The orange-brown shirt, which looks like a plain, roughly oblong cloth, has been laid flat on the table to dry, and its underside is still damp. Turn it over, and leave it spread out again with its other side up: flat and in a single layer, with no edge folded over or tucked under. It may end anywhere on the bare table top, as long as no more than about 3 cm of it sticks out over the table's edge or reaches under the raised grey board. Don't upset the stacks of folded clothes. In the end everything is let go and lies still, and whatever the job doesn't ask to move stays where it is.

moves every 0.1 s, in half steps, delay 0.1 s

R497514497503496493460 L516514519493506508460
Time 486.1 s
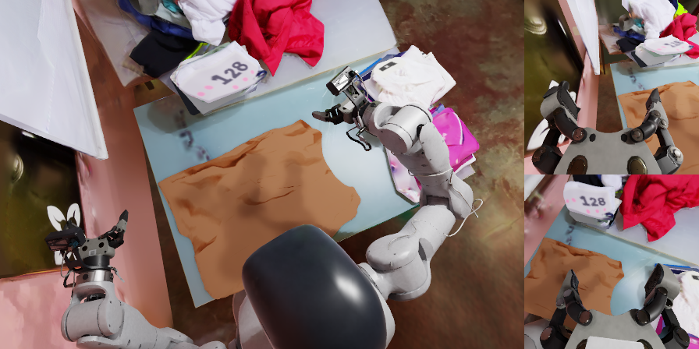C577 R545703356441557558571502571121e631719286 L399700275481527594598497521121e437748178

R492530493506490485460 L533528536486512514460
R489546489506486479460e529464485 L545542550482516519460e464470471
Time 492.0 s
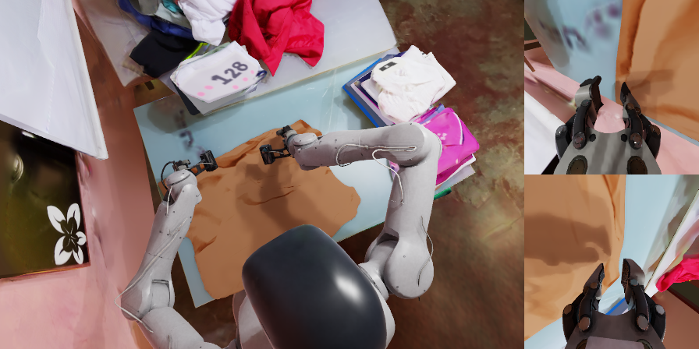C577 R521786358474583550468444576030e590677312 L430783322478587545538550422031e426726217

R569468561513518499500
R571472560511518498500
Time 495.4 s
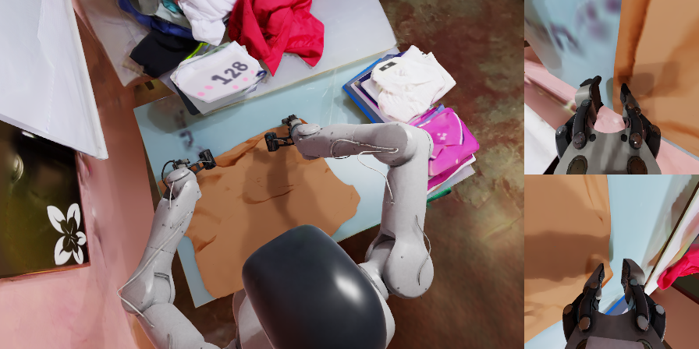C577 R527790372478580556473440575030e586679313 L427791325477587544540550423031e427724221

R501504498500500500483 L502502501500500500483
R501502498500500500483 L502502501500500500483
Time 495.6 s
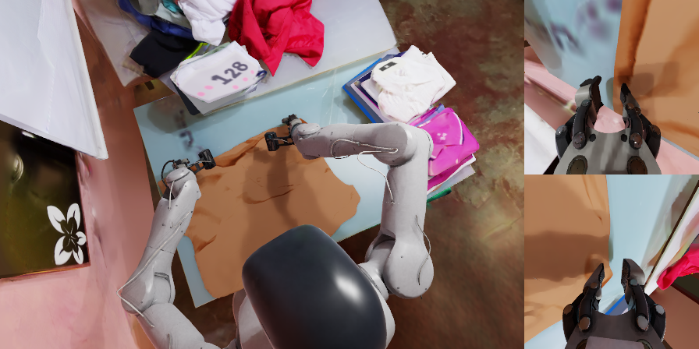C577 R527790372478580556473440575024e586679313 L427791325477587544540550423025e427724221

R501500498502500501489 L503500499500500500489
hold
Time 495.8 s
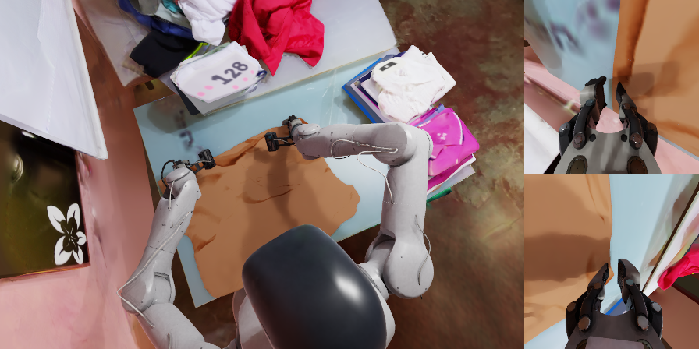C577 R527790372478579557473439575014e586679313 L427791325477587544540550423015e427724221

hold
hold
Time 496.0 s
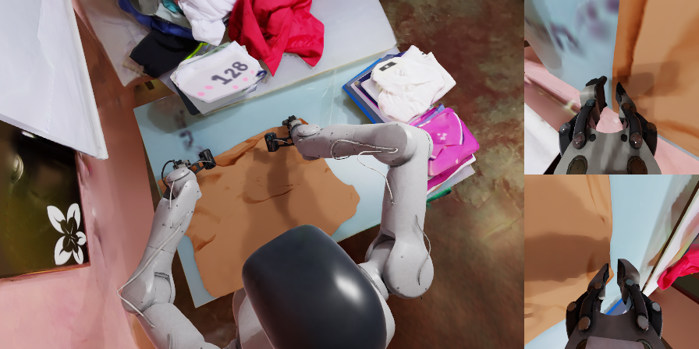C577 R527790372478579557473439575014e586679313 L428791325477587544540550423014e427724221

hold
R499504504 L499504502
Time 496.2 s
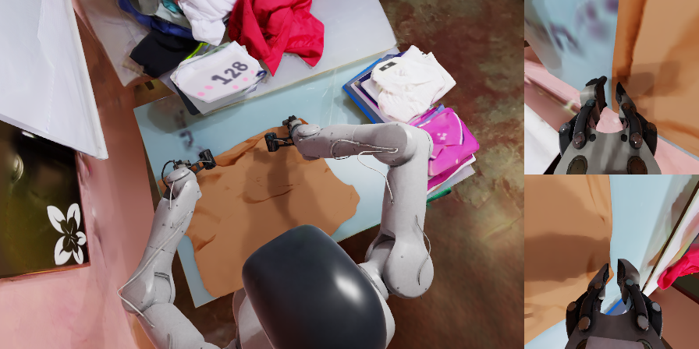C577 R527790372478579557473439575014e586679313 L428791325477587544540550423014e427724221

R498508506 L499506504
R495510507 L499508504
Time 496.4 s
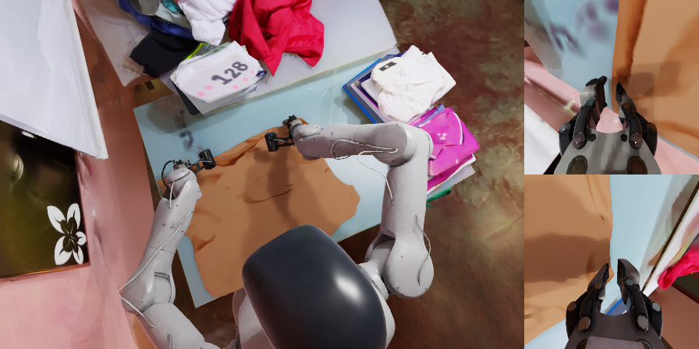C577 R528791373478579557473439575014e585679313 L428791325477587544540550423014e427724221

R495504502500500500486 L499504502500500500486
R496502500500500500486 L499502502500500500486
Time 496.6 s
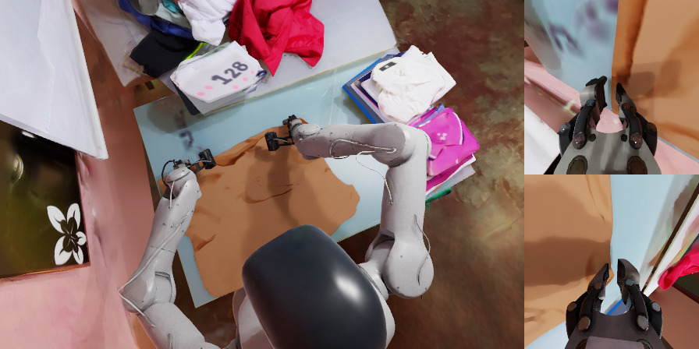C577 R528791373478579557473439574009e585680313 L427792326477587544540550423012e427724221

R496500499500500500495 L500502500500500500493
R496500499 L500500500500500500493
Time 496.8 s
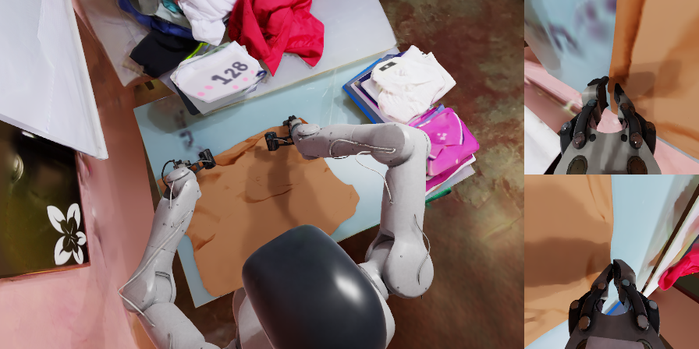C577 R528791373479579557473439574000e585680313 L427792326477587544540550423008e427724221

R496500499 L500500500500500500493
R496500499
